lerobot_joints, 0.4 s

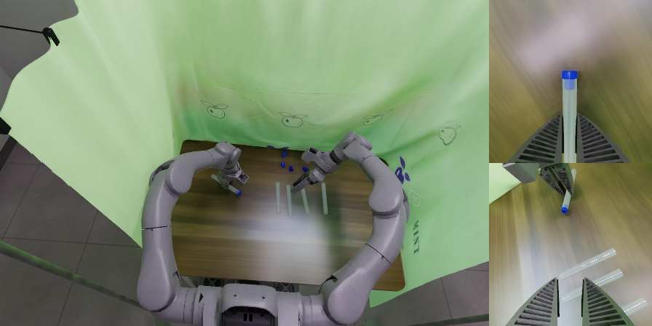R joints 42 -40 -139 -67 74 -23 71, 534 -183 149, -14 53 -84, 89 -30 -35, 34. L joints -41 11 146 -76 -43 9 -49, 583 122 36, 9 6 -99, -85 53 -4, 17. Camera -87 2 1334, 53 3 -85, 6 -100 0
{"right_j1.pos": 41.9, "right_j2.pos": -40.0, "right_j3.pos": -138.6, "right_j4.pos": -67.1, "right_j5.pos": 73.9, "right_j6.pos": -23.1, "right_j7.pos": 70.6, "right_grip.pos": 28, "left_j1.pos": -41.0, "left_j2.pos": 10.5, "left_j3.pos": 146.5, "left_j4.pos": -75.6, "left_j5.pos": -42.8, "left_j6.pos": 8.8, "left_j7.pos": -48.7, "left_grip.pos": 14}

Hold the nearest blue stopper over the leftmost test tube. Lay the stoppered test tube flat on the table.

{"right_j1.pos": 43.5, "right_j2.pos": -39.6, "right_j3.pos": -141.6, "right_j4.pos": -67.5, "right_j5.pos": 75.4, "right_j6.pos": -21.7, "right_j7.pos": 70.4, "right_grip.pos": 30, "left_j1.pos": -38.3, "left_j2.pos": 10.4, "left_j3.pos": 146.8, "left_j4.pos": -70.9, "left_j5.pos": -42.1, "left_j6.pos": 5.6, "left_j7.pos": -51.2, "left_grip.pos": 0}
